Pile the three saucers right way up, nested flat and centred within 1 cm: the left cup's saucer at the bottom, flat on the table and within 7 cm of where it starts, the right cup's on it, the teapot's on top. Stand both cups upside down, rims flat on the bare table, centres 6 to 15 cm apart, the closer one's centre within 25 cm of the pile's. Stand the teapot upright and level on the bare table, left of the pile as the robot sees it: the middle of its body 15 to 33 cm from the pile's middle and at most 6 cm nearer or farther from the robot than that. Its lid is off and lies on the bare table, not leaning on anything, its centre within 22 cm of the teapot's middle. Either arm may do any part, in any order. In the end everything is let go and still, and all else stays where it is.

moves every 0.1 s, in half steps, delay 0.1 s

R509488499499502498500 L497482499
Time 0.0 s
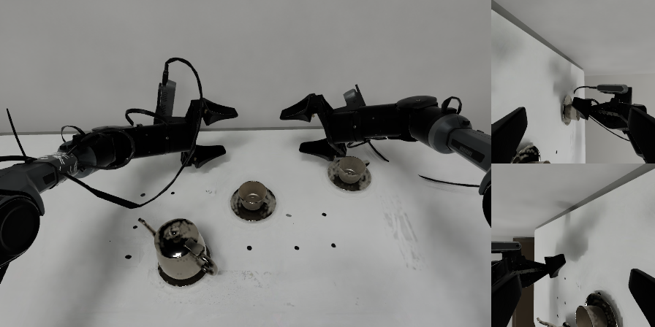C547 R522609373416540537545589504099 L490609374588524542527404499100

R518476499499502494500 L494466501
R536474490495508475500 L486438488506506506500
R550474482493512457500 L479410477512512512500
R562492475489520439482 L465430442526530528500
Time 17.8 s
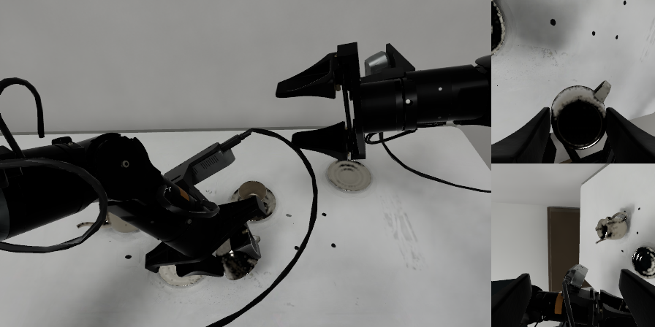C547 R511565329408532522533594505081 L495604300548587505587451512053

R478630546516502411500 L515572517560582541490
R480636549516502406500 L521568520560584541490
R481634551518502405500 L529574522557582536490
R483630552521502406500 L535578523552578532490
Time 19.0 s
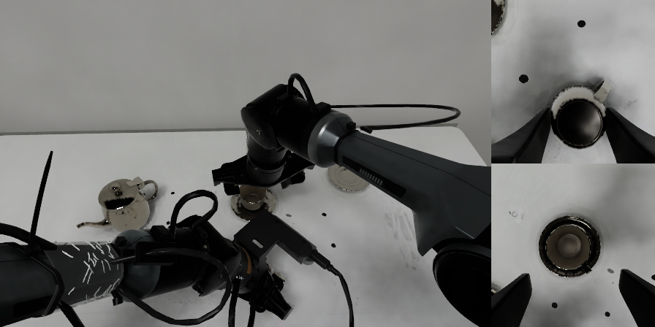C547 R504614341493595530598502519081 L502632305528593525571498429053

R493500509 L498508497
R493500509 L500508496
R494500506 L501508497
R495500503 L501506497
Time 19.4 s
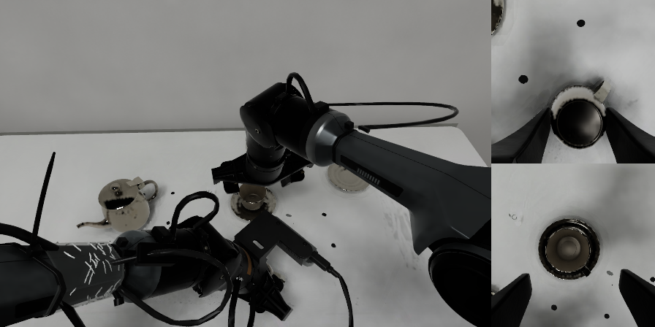C547 R504614342493595531598501519081 L502633305528593525570499428053

L499504498
hold
hold
hold
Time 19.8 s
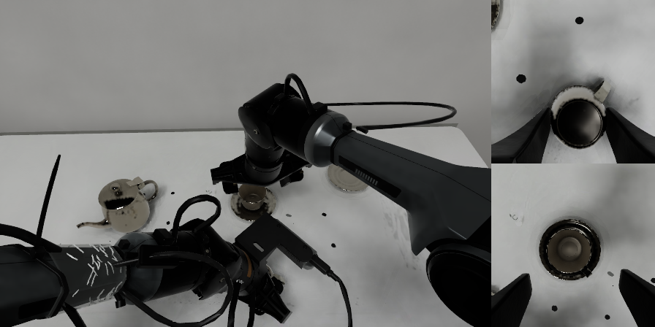C547 R503614341493595531598501519081 L502633305528593525569499428053

hold
R499506505
R498514508503502501500
R494538517501506502500
R492556526501508502500
R491568528500510500500
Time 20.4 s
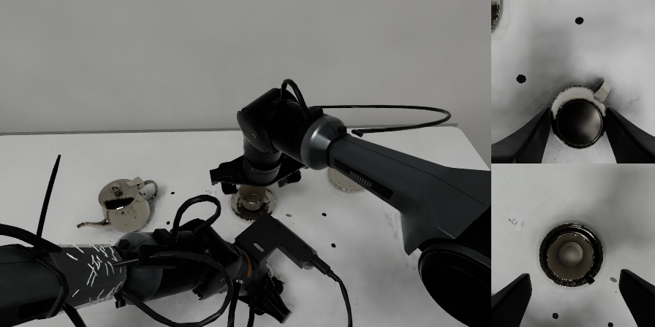C547 R502618343493594532598501518081 L502633305528593525569499428053

R493566527500510500500
R496548524500508500500
R499530517500506500500
R500512512
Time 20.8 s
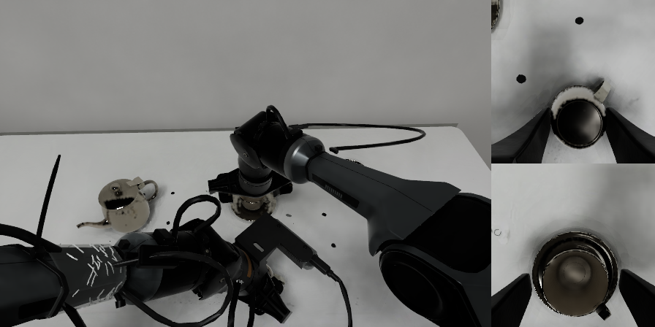C547 R501629347495595532599501514081 L502633305528593525569499428053

R504502507
R505498504
R505500501
R505500501500502500460
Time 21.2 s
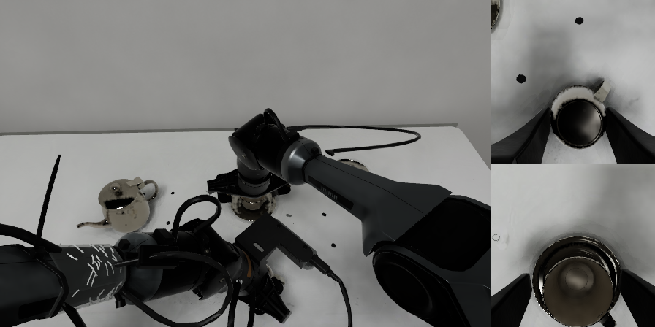C547 R500630348495594533599501513081 L502633305528593525569499428053

R505500501500502500460
R505500501500502500472
R503500501500500500483
R502500499500500500483
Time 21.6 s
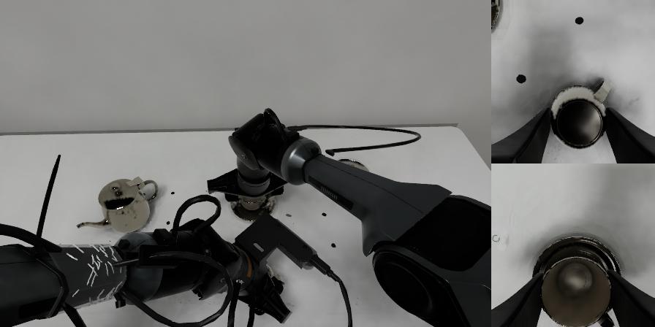C547 R500630348495594533599501513055 L502633305528593525569499428053

R502500499500500500483
hold
hold
R502498499 L500500500500500500519
L500500500500500500519
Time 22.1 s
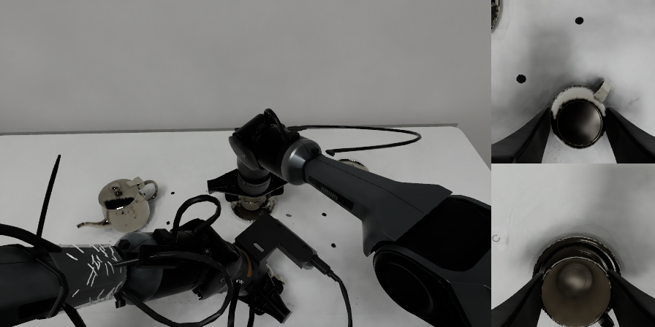C547 R500630348495594533599501513055 L502633305528593525569499428055

R503466498 L500500500500500500514
R505436497498502501490
R517426483489510513490 L499484498
R528426469480518526490 L497466495
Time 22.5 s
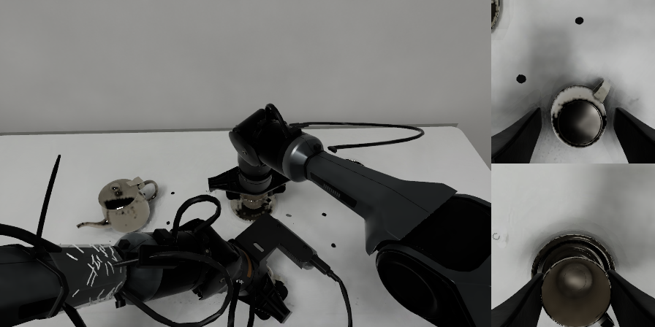C547 R502626347496595532599501512055 L502633305528593525569499428071

R543440446464530545490 L490428503495496491500
R553458429451540558490 L484398512489492486500
R546456426444548566490 L476386545475480462506
R534446436444552571490 L470384574462470441506
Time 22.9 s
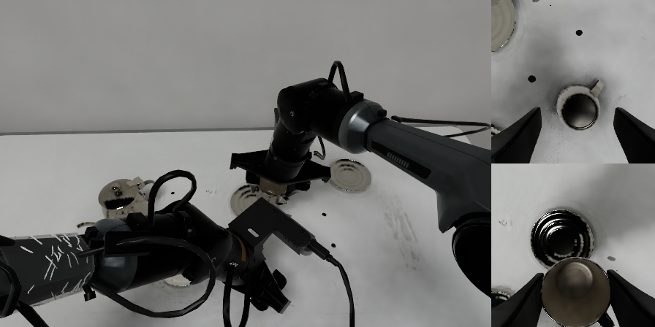C547 R510616339478596516597524489055 L501623306532592523571493430073

R509430453445554572490 L469384593455464425500
R493420462444554573490 L474380597451464415500
R475410482443556576490 L477376598449464412500
R463406497441556577490 L478380595446466411500
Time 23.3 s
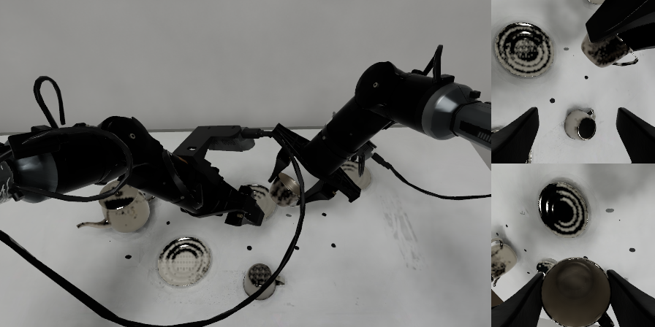C547 R514604333441581502566549444055 L494602326566573515572444458076

R449402519441556577490 L477382593445468409500
R442398535444558578490 L475378594447466408500
R437400554445556580490 L477386586451468415500
R436404569445556580490 L478392576456472424500
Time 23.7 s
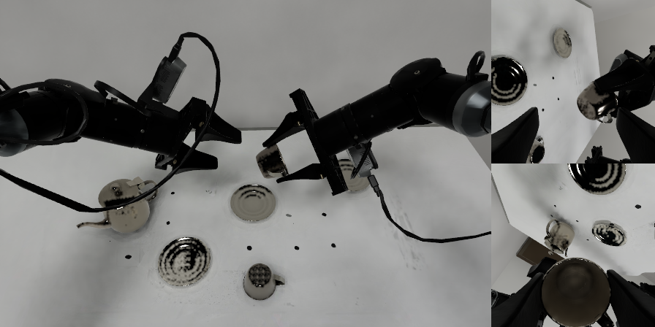C547 R506588339415552507521546414055 L490585344590539518541409494076

R448420573452548571490 L486420550470484446500
R461428575461542563490 L492442530480492463500
R475446552477528544490 L499464510492498479500
R482460532487516529490 L500478500496502486500
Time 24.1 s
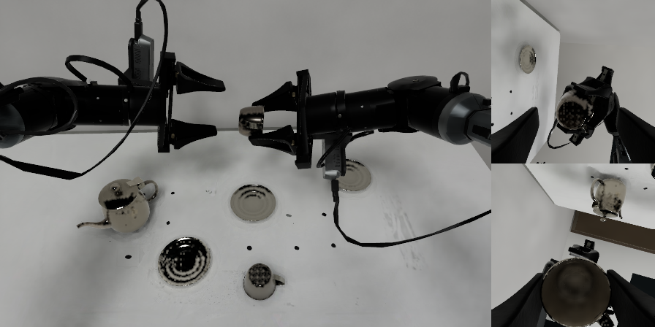C547 R501580350406528521486527405055 L488577351595522523521403509076

R487472513493506516490 L500482496499504491500
R489480504497502511490 L500486496499504494500
R489484502500500507490 L500486496499504494500
R489484502500500507490 L500486496500504493500
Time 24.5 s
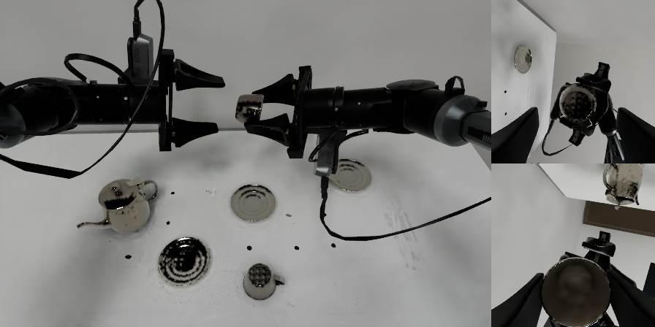C547 R501578352406523526479522405055 L488576351595520523518402511076

R488484500500498507490 L500488496
R488484500500498507490 L499492498
R490486499501498506490 L500496500
R495492499
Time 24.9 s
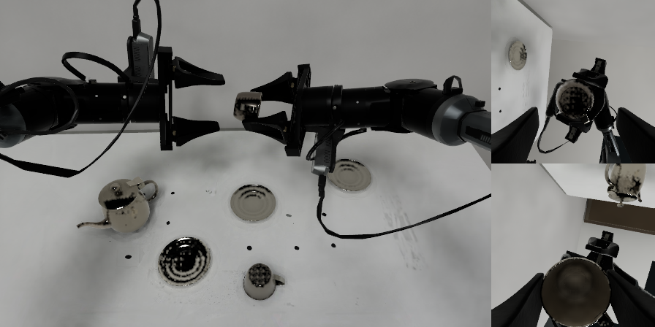C547 R500577353406521526478521405055 L489575351596518522516402511077

R496496498
hold
hold
hold
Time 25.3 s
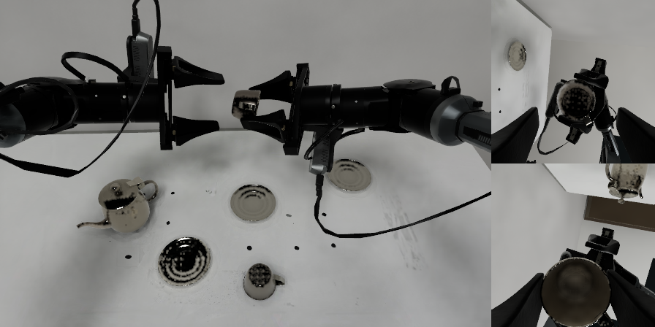C547 R499577353405520526478521405055 L489575351596518522516402510077

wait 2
L509502499
L520502498
L541506499
L564512499
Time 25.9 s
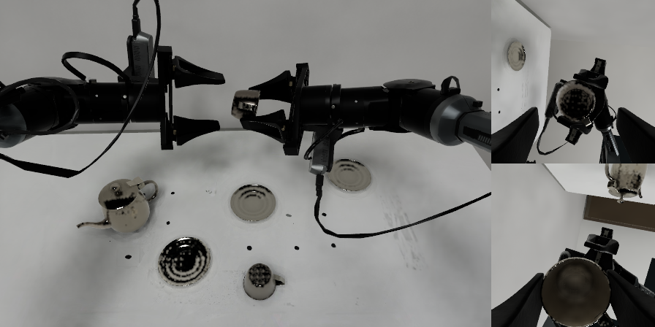C547 R499576353405520525479521405055 L490574351596517522515402510077

L568514501498500501500
L560512503
L535506504
L517502506
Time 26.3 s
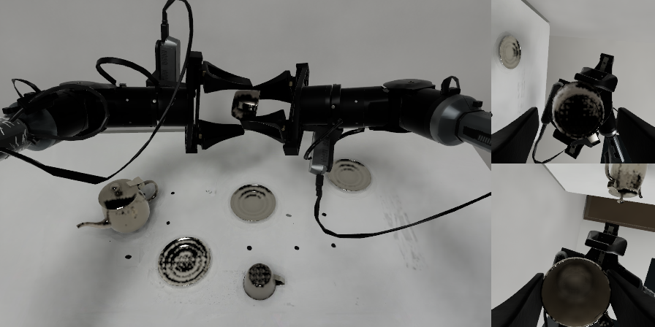C547 R499576353405520525479521405055 L499576350596517520515402510077

L508502505
L506502506
L505502504498498501460
L505502504498498501460
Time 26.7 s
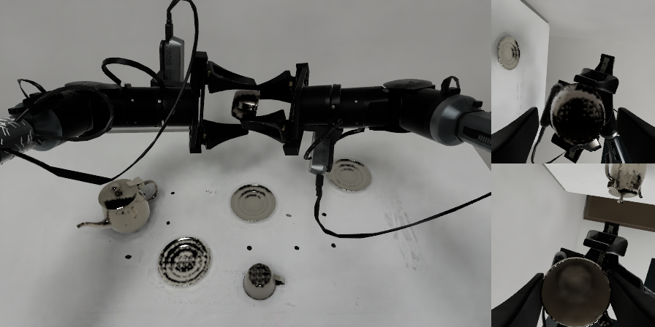C547 R499576353405520525479521405055 L500576350596517521515402510062

L504502502498498501472
L503500501498498501482
L503500501498498501482
L503500501498500501483
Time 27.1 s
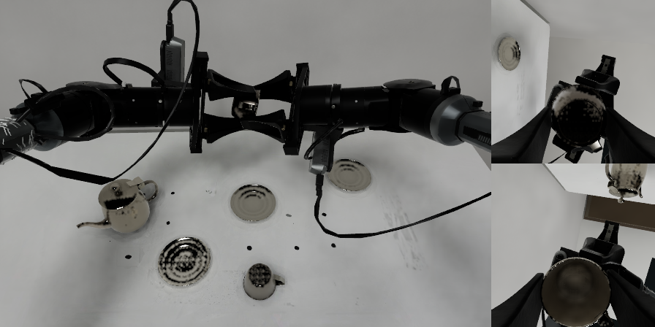C547 R499576353405520525479521405055 L501577350596517521516402510052

hold
hold
R500500500500500500521
R500500500500500500521
R500500500500500500515
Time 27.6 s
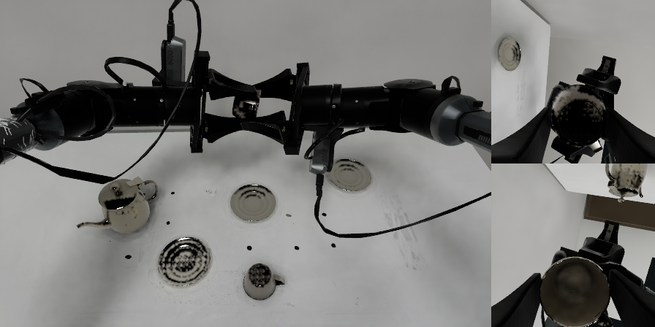C547 R499576353405520525479521404074 L501577351596518522516402512052

hold
L496498498
L496500498
hold
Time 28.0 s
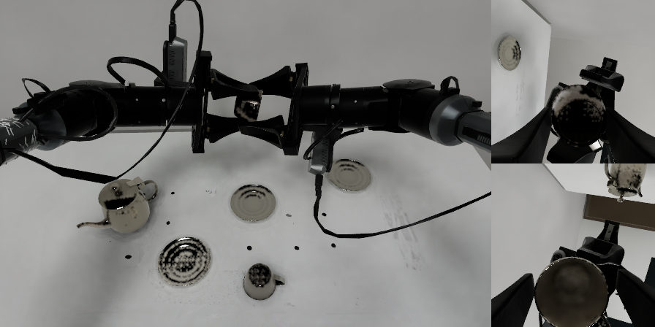C547 R499576353405520525479521404075 L501577351596518521516402512052

hold
hold
R522502498 L499500498503500501490
R542504496501502497500 L501502497
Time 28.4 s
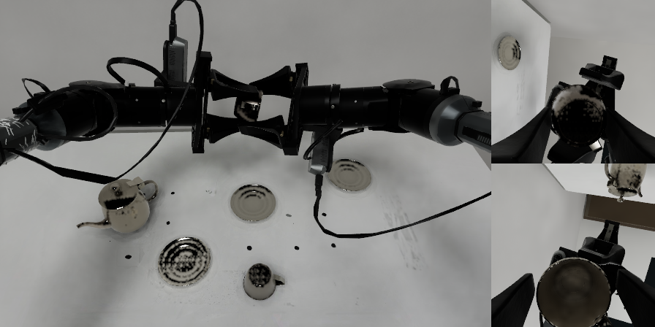C547 R499576353405520525479521404075 L502577350596518521516402511052

R555524486510496485500 L513522478512508516490
R560544480517490471500 L523542461521516532490
R550580475533478450524 L543570432536528553490
R539608472543470432524 L560586413548538569490
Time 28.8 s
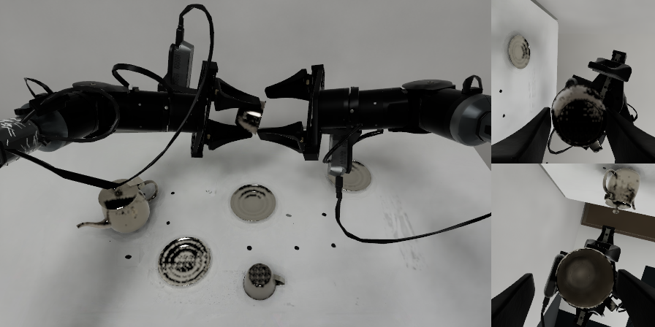C547 R507580351407526524484529406082 L503582347595527516527404502052

R542620477551462422511 L568596403555542576490
R553624487554458419500 L567598402559544579490
R564618499557454419500 L563598404559542579490
R576614506557452419500 L561598407562542580490
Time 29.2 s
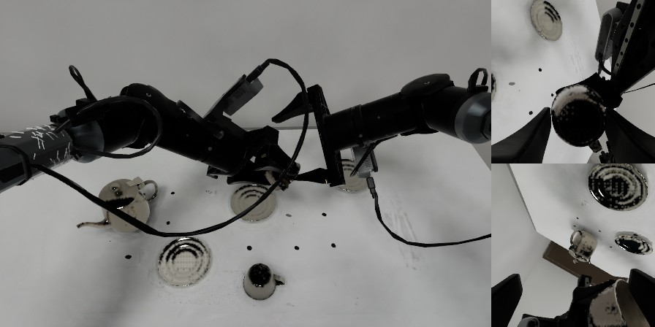C547 R514597347419556516520553418099 L513598330579561504558427464052

R587604513554448419500 L560598413561540578490
R593594519554446419500 L559596416560538573490
R601580528552442420500 L549600431553532561490
R606568537550440421500 L543612446544526550490
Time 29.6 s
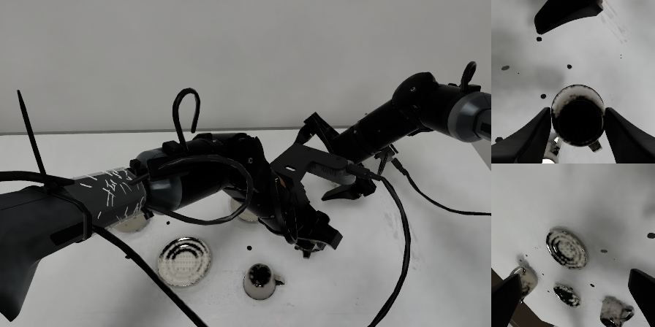C547 R528613347444582514566554447099 L523614313547588511565474428052

R610552544548436420500 L526604470528514532490
R611540550545434419500 L516586488516506516490
R600526550537438426500 L510552501509500504490
R588514550533444434500 L511528507507498496490
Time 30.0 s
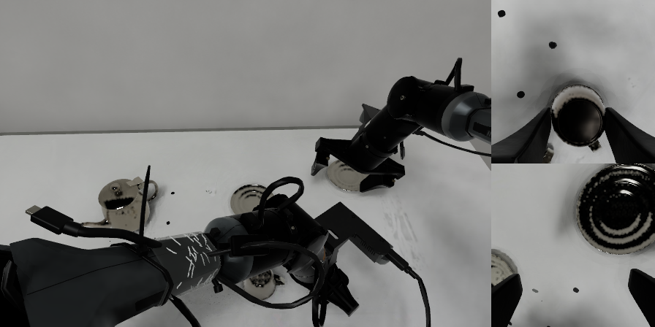C547 R545622352475595520595528488099 L526631306529594519559498419052

R560506538523462453500 L510512505506496494490
R538502528516474469500 L509504504506498494490
R519500519510486482500 L508502502504498495490
R507500515508492490500 L509502499
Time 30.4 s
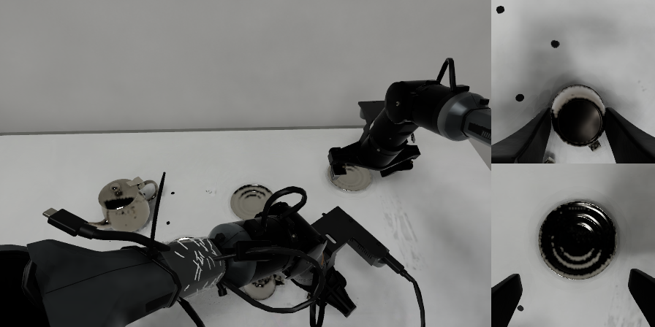C547 R555624356493596527599504511099 L526633307529593521559499420052

R502500511506496494500 L509502499
R502498511505496497500 L509502499
R501500509505496497500 L506502499
R501500509504498495500 L504502500
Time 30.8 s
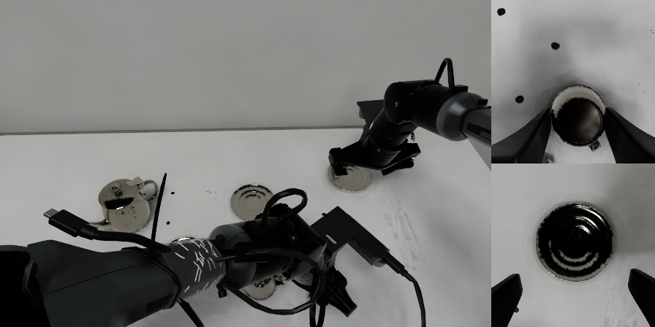C547 R555624356493596527599503513099 L527633308530593522560499420052

R502500508 L502500499
R500500504
hold
hold
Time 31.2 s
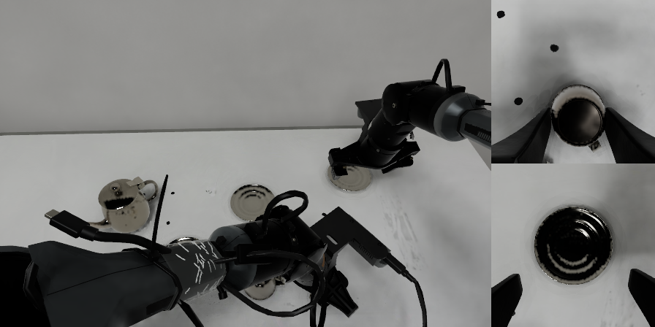C547 R555624357495596528599501514099 L527633308531592522560499420052

hold
hold
R501506502 L499500498500500500521
R501514502 L501502497500500500521
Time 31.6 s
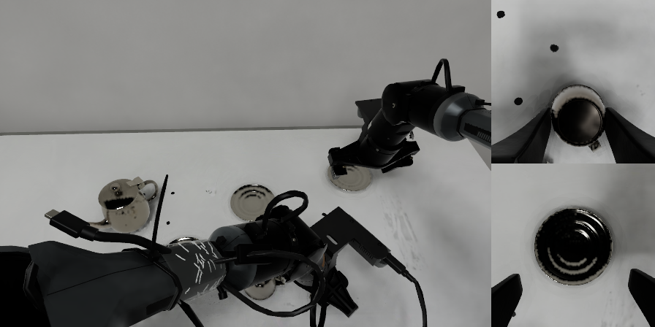C547 R555624357495596529599501514099 L527633308531592522560499420055

R500536504 L499498498500500500514
R501554506 L501492502
R501560506 L492456502
R502558503 L485422502500498500500
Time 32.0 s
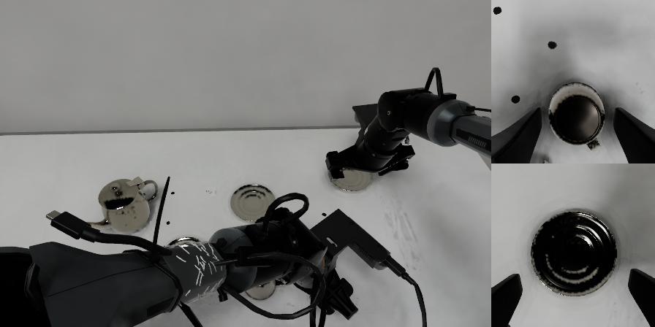C547 R555630359495595530599501514099 L527633307531593522560499420071

R502542511 L450412514498490501500
R501528521 L419418525497482502500
R499514526 L379438543493470504478
R501510521 L348456554490462506478
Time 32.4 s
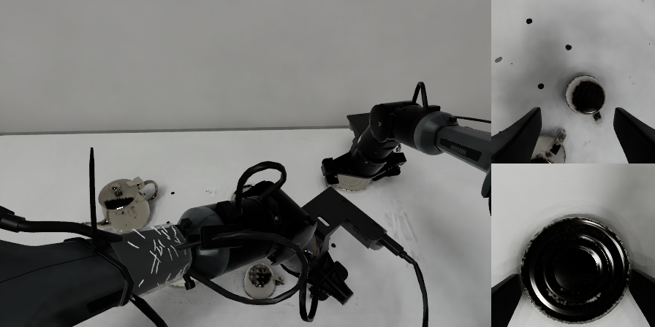C547 R554635362495595531599501514099 L520620309530592524564499423066

R502512508 L334462558488458507490
R505512497 L333460556490456506500
R507512491 L334458553489456504500
R505512490 L334458550489456504500
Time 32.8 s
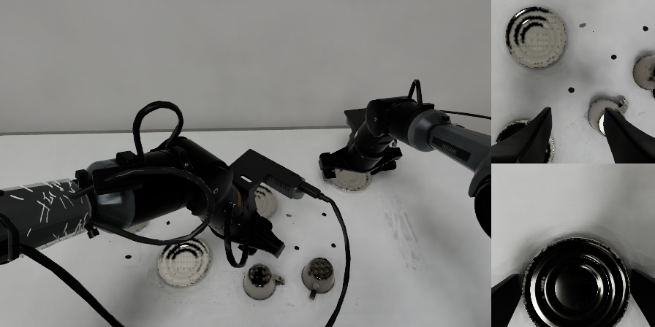C547 R554635366494595531599501514099 L494614319521594526580499440051

R505512490496500500475 L336458549489458504500
R505512490496500500475 L335458548489458504500
R505512490496500500482 L337456547489460504500
R503510489496500500482 L339452550490460503500
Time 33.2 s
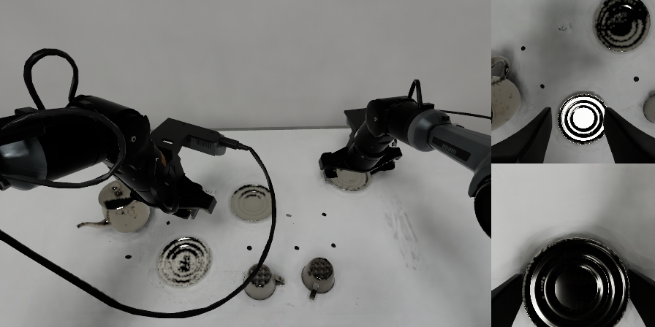C547 R554635366494595531599501514092 L467608328511596524593499462051

R501510490496500500482 L356452544492466502500
R501510490 L372456539492470502500
R501480490 L414472524494480501500
R501452490 L449486512493488500500
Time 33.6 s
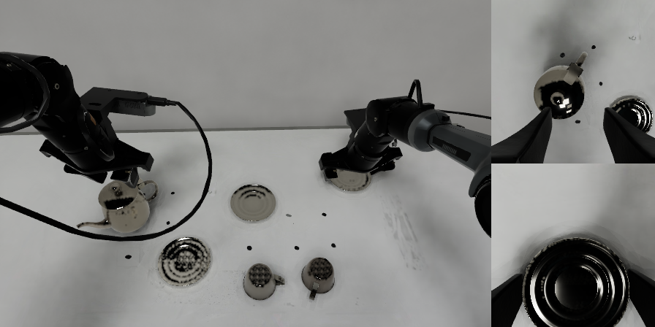C547 R554635365494595531599501514092 L443601336504597524598500483051

R492430491497498499490 L478496502495496499500
R481410495503496501490 L490498499
R438416498510486501490 L495498499
R394432491514478503490 L496498498
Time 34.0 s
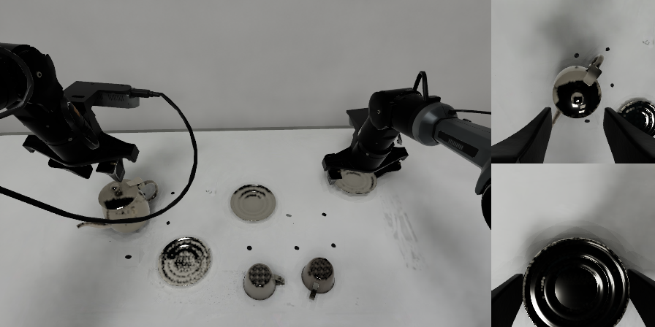C547 R553629360495597524599501515092 L439600337503597523599500486051

R351452477511468503490 L496498498
R330466465509464504490
R324468459509464504490
R325468458509464504490
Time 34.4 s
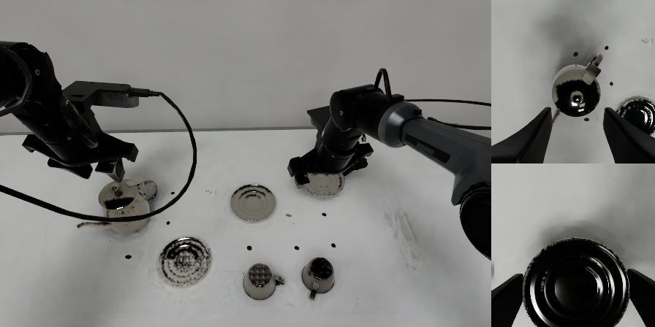C547 R533627355491597524595501531092 L439599337504598521599499486051

R340470463509468504490
R353472469508470505490
R394486482508480505490
R428498492508488505490
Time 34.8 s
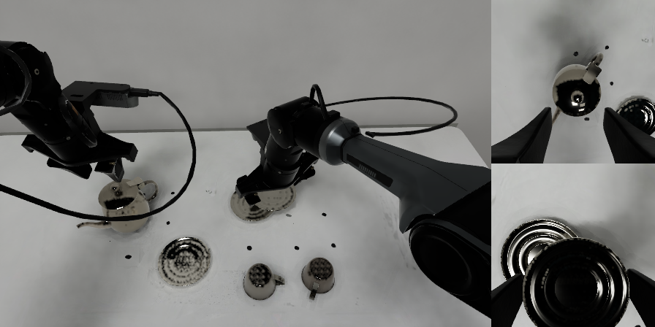C547 R506628346487597522586501550092 L439599337504598521599499486051

R460502503509494507490
R478500513509498507490
R483488517510500508490
R484482516509500507490
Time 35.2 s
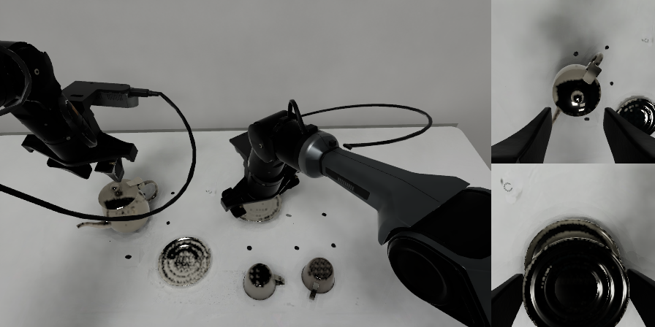C547 R503632345486597521585501552092 L439599337504598521599499486051

R486478515509500507490
R486476515509500507490
R486474515509500507490
R486474515509500507490
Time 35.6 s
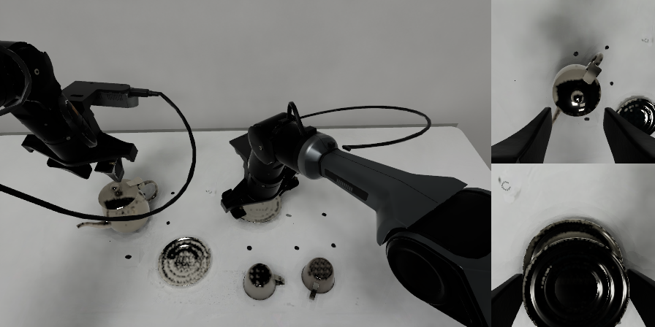C547 R503632345486597521585501552092 L439599337504598521599499486051

R488476514509500507490
R488478512508500505490
R492480510505500504490
R496486505
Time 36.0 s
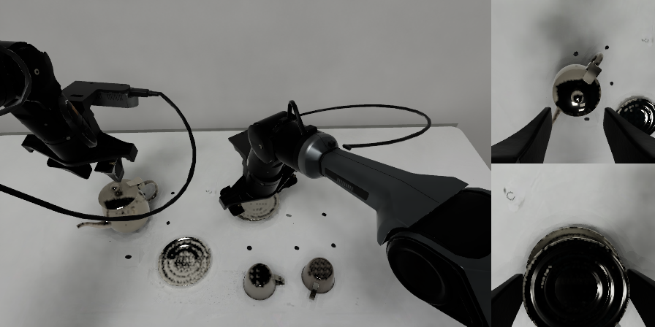C547 R502631346484596524585501552092 L439599337504598521599499486051

R499492503
hold
hold
hold
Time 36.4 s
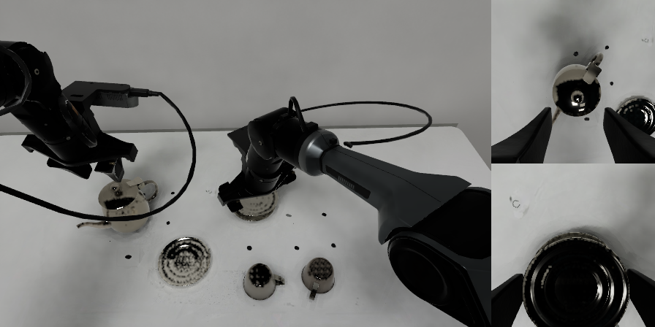C547 R501629347483595525585501552092 L439599337504598521599499486051

R498508501 L501510502500500500488
R499514505 L500516504500500500488
R499518505 L502540508500500500494
R499524503 L503560512
